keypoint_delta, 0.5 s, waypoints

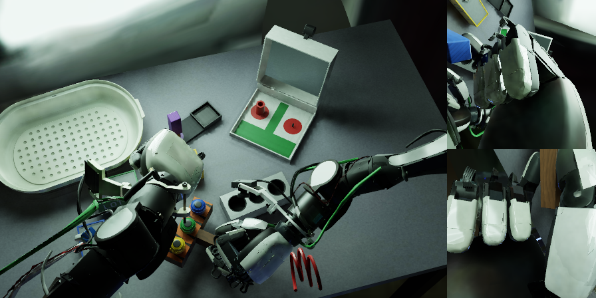R -13 958 352, -47 86 20, 43 3 90, 17, tips 42 94 67, 45 51 72, 24 75 5, 38 73 -10, 51 70 -25. L -115 816 388, 0 100 0, 40 0 91, 21, tips 35 -92 74, 37 -45 76, 22 -73 12, 37 -72 -1, 51 -71 -14. Camera 1008, 0 87 50, 100 0 0

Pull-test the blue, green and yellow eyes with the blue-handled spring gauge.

R497517495506500520491498490t500500500r500500500 L500499499493501484508501518t500500500i500500500
